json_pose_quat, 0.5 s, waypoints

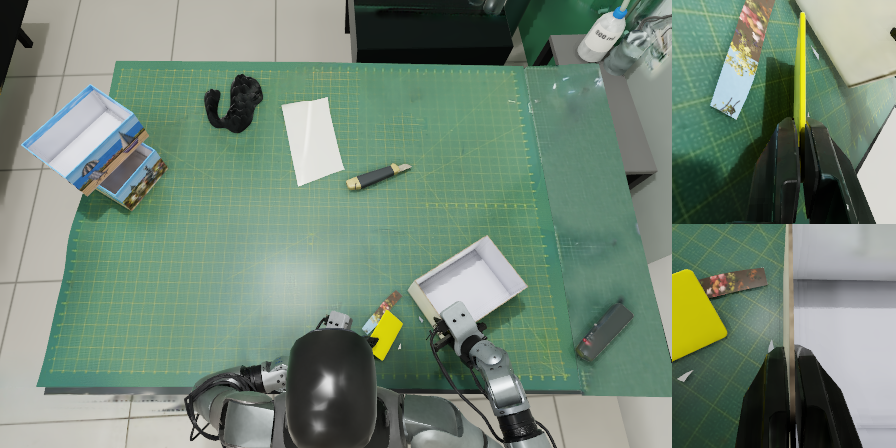R 191 -219 82, 60 37 -71, 52 -85 -1, 2. L 152 -80 39, 38 -80 -46, -35 -59 73, 3. Camera 37 12 1027, 37 -1 -93, 0 -100 1
{"right": {"position": [0.191, -0.219, 0.082], "rotation": [0.107, -0.889, -0.251, -0.368], "gripper": 0.002}, "left": {"position": [0.152, -0.080, 0.039], "rotation": [0.450, 0.852, -0.069, 0.260], "gripper": 0.003}}

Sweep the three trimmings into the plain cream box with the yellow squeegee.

{"right": {"position": [0.066, -0.211, 0.098], "rotation": [0.082, -0.876, -0.260, -0.397], "gripper": 0.000}, "left": {"position": [0.152, -0.077, 0.032], "rotation": [0.438, 0.859, -0.071, 0.254], "gripper": 0.000}}
